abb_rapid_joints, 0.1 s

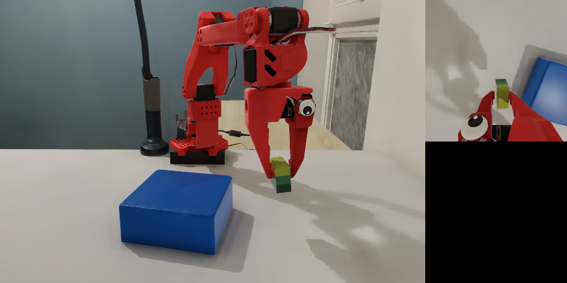R joints -27 29 -32 89 71, 233 120 80, 7 4 -100, 8 -100 -3, 15. Camera 574 54 215, -95 -5 -30, -5 100 -1
MoveAbsJ [-26.7,29.1,-31.9,88.5,70.9], vmax, fine, tool0;
g_MoveTo 15.2;

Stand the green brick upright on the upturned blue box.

MoveAbsJ [-23.1,25.5,-28.1,88.2,63.9], vmax, fine, tool0;
g_MoveTo 0.0;
